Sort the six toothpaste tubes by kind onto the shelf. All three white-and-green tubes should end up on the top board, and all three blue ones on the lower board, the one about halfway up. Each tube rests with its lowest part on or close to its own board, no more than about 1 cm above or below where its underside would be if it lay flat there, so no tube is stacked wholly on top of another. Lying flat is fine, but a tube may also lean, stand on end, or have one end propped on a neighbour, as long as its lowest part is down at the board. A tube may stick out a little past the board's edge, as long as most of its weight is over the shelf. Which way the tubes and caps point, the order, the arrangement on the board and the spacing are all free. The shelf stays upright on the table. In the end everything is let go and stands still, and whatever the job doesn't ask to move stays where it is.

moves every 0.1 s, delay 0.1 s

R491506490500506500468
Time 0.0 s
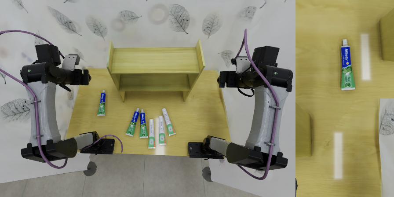C566 R593646337502588547600500495083 L418646341504588548600499494090

R483513480500513500468
R466522466500514500483
R458524458502515500500
R453527462503513501500
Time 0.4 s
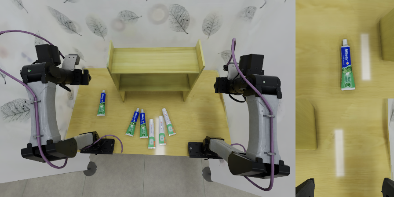C566 R578654326503589546600500493059 L418646341504588548600499494090

R454529469503513502500
R451531480503512503500
R448532486504512504500
R443534488505512504500
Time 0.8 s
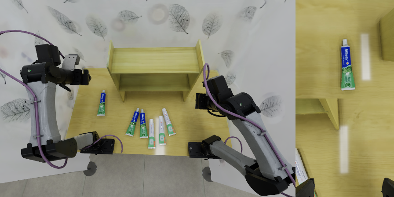C566 R560664317501589545600501496059 L418646341504588548600499494090

R439536489505511505500
R436538486506510505500
R436540483506510504500
R437540478508509504500
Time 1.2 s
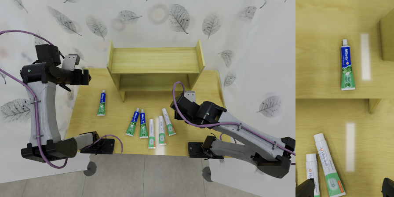C566 R534680307499590544600501499059 L418646341504588548600499494090

R439538476509508504500
R443538475510507503500
R447539474510505502500
R454534477511504501500
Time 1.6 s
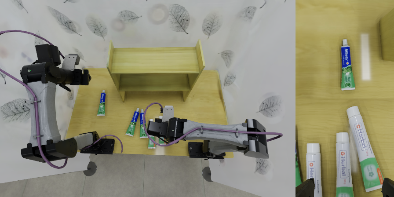C566 R515696295500588548600500500059 L418646341504588548600499494090

R458527480511503502500
R465518485510502501500
R472515487508500499500
R486506495507500498500
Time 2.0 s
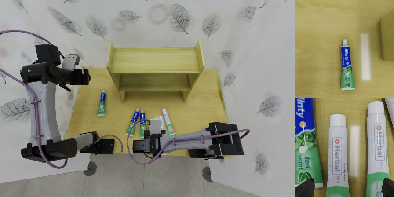C566 R505704288500585552600499501059 L418646341504588548600499494090

R495500501506501499500
R502495506506501499500
R503494507505501499500
R503494506505501498500
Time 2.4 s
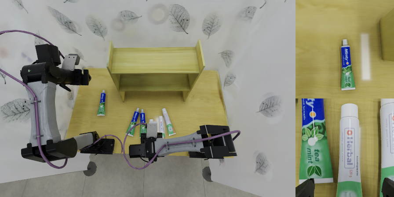C566 R503706286499585553600500501059 L418646341504588548600499494090

R504494506505501498500
R504495505504500498500
R504497503503500497500
R503498502
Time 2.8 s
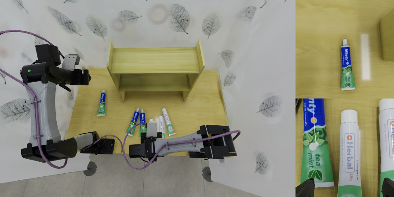C566 R503704288500583556600499501059 L418646341504588548600499494090

R502499501
hold
R501502499
R500502499
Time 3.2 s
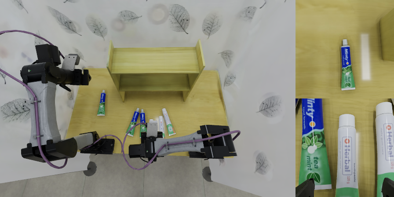C566 R503704288501582557600498501059 L418646341504588548600499494090

hold
hold
hold
hold
R493508506500499503490
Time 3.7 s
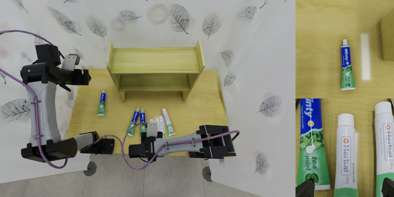C566 R503704288502582557600497501059 L418646341504588548600499494090

R487517513500497506490
R489527521500498506494
R495535527500498503500
R500536526500499501500
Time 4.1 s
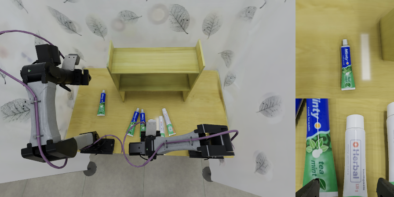C566 R501710293498582557600501501050 L418646341504588548600499494090

R500533522500499500500
R501526515
R502521512500499500500
R505516509499499499500
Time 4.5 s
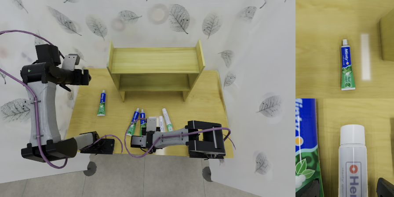C566 R502718298500582557600500501050 L418646341504588548600499494090

R506513507499500498500
R507510505
R506508502
R506506501
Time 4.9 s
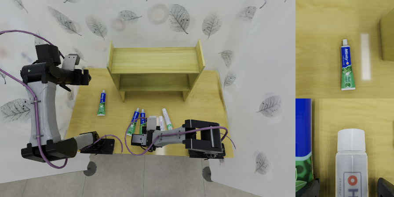C566 R503720299500582557600499500049 L418646341504588548600499494090

R506506501
R506506501
R506506501
R504505501
R502503501
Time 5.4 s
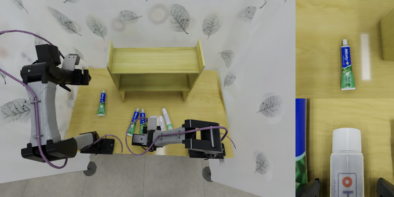C566 R504721300501582557600498501049 L418646341504588548600499494090

hold
hold
hold
hold
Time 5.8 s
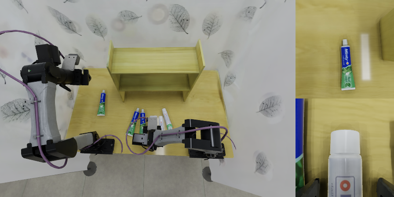C566 R504721300501582557600498501049 L418646341504588548600499494090

R500500499499500500460 L500500500500500500474
R500500499500500500460 L500500500500500500474
R500500500500500500469 L500500500500500500487
R501500500500500500470
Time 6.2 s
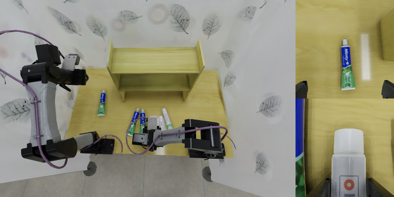C566 R504721300501583556600499501032 L418646341504588548600499494064

R500500500500500500470
hold
R510483500500499495490 L499508505505499501500
R519466501499497490490 L498516509511497501500
R523442507500495489490 L499534504514496502500
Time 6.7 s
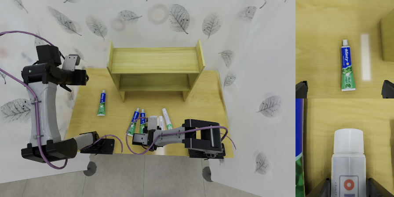C566 R508719300506583555600492502032 L418653341504587549600499495064

R519421514501494493490 L500541501516495502500
R515410520503494497490 L501549497517495502500
R517410521503493498490 L501552496517495501500
R522414521503493496490 L501556494517495501500
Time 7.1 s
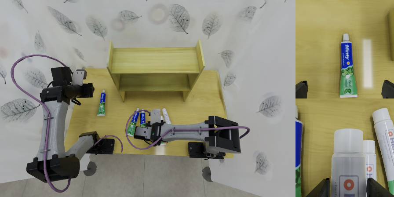C566 R510697305504583556599492506032 L419672334501584555600500498064

R525416521504492496490 L502557493516495501500
R526416520504492497490 L502552494514496501500
R527415519505492498490 L502547495513496501500
R528415519505492499490 L501538495510497500500
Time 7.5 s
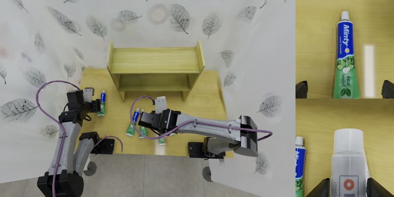C566 R517673312502582558599490510032 L421695327499579561600501501064

R528415518506492499490 L502536492506498500500
R529417517506492500490 L500518498505498500500
R528419515506492502490 L500503503505499500500
R526425513507493503490 L499493508505499500500
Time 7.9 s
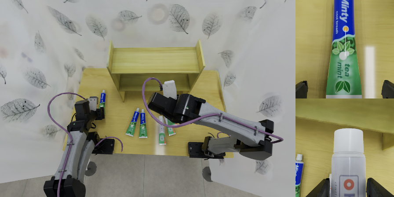C566 R524649319499579562598490515031 L422706323498579562600501501064

R524431511507493504490 L499492507505499500500
R519440509508496507490 L499493506504499500500
R516445509508498509490 L499494505503499500500
R509462505506499508490 L499495504
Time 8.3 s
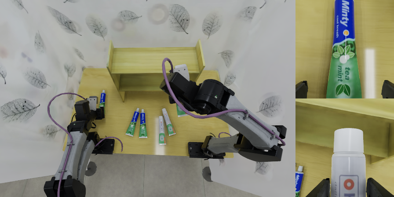C566 R530631324494575566598494516031 L422705324498577564600501502064

R504475502505499506490 L499496503
R499487500503498504490 L499497502
R498489500503498504490 L500497502
R497488500503499505490 L500498501
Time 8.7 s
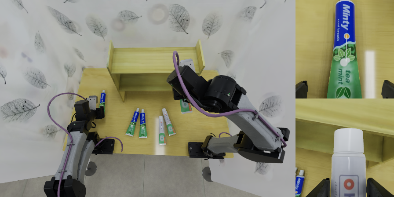C566 R532628324492574567598494517031 L421705324498576565600501502064

R498488501503500505490 L500498501
R498488501503500505490 L500498501
R498489501503500505490 L500498501
R498493501502500504490
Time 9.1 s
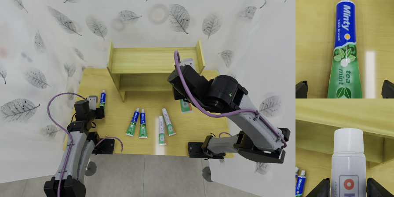C566 R532626324491573568598496517031 L421704325498576565600501502064

R499495500502500503490
R500496500
R500496500
R500498500
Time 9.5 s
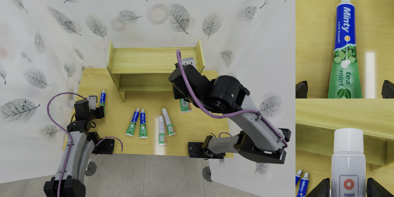C566 R531625324489572569598499518031 L421704325498576565600501502064

R500500500
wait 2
R495503516496496498490 L499498518507501501500
R490504533493492497490 L499495537515502502500
R491507557491493497490 L498506543514502501500
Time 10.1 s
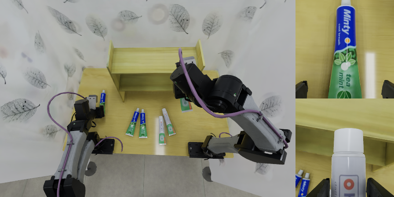C566 R532624328489573567598499517031 L421703328497574568600501503064

R489512570490493496490 L498519540512501501500
R492516572491493497490 L500526529507501501500
R495517569492494498490 L501526522505501501500
R497516557494495499490 L501521515504501500500
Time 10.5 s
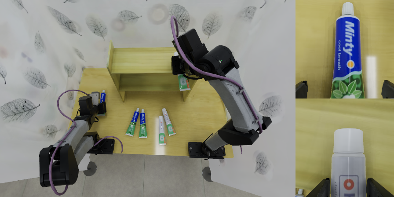C566 R532627353492578562599498516031 L421715336498575566600501502064

R497514550496496500490 L501518510503501500500
R497518534496497500490 L501516501500501500500
R498522523495498499490 L501515495497501500500
R498519511495498499490 L501510493
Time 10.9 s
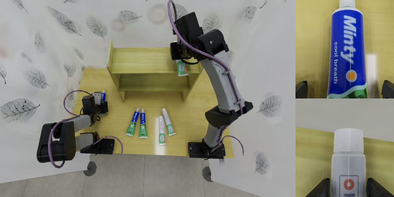C566 R533630367491579561599498516031 L421720338498576565600501501064

R496514507497498500490 L501508493
R495513505497498500490 L501506493
R495513505497499500490 L502506493
R496510503 L502506492
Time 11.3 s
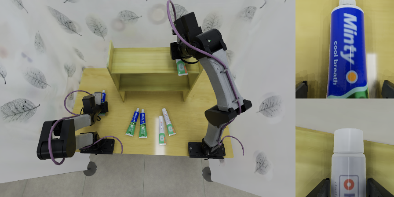C566 R533631368491579560599499517031 L421721338498576565600501501064

R497509503 L501506492
R497509503497499499490 L501506493
R498508502 L501504495
R499506502 L501502498
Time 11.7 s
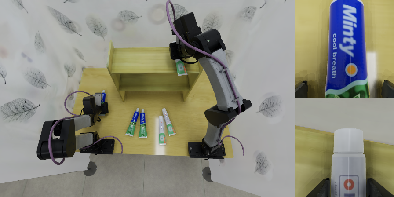C566 R532633369491580559598499517031 L421722337498577564600501501064

L500501499
R502498498
R502497498
R501497498
R501497498
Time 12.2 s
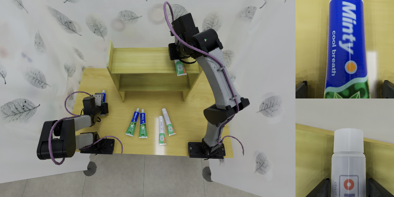C566 R532633369491581558598499518031 L421722337498577564600501501064

R501498499
hold
hold
R500501500500500500528 L500500500500500500460
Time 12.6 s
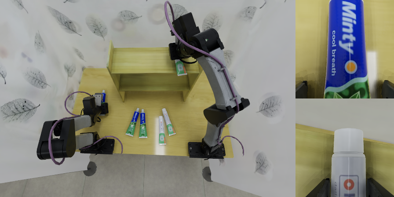C566 R532633369491581558598498518031 L421722337498577564600501501064

R500500500500500500528 L500500500500500500460
R500500500500500500525 L501501499500500500460
L500500500500499500463
L500500500500499500463
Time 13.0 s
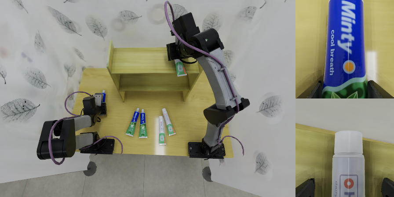C566 R532633369491581558598498518058 L421722337499577564600501501038

L500500500500499500463
hold
R505493490500503500500 L500500488494498499490
R509485480501506500500 L499499476487496499490
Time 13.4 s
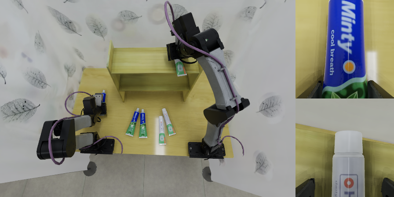C566 R532633368491581558598498517058 L421722335498578563600501501038

R513479459503510500500 L500490472486492500490
R518474442506513501500 L501481474487489502490
R518481424506513501500 L508474471489487504490
R520490421506514502500 L511471466489485506490
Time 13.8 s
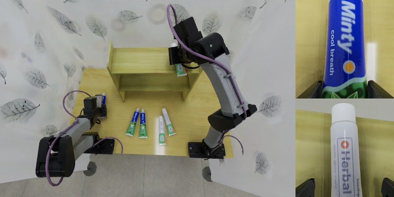C566 R535627350495579561599498511058 L426716329495583556600503504038

R513508435505514502500 L515466459490486507490
R505522449503514503500 L513462455491486507490
R491540459503514504500 L512457455495488506490
R482550463503513505500 L511454457498489505490
